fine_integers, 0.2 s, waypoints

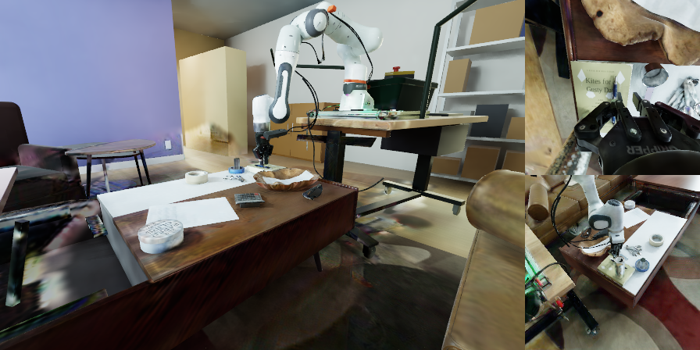R 477 -156 72, -10 -3 -99, 97 22 -10, 28. Camera 1119 895 330, -50 -83 -26, -86 51 0
47670,-15615,7205,-19221,-24107,1335,2821

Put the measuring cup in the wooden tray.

53561,-15083,8809,-19032,-24930,-28,3796
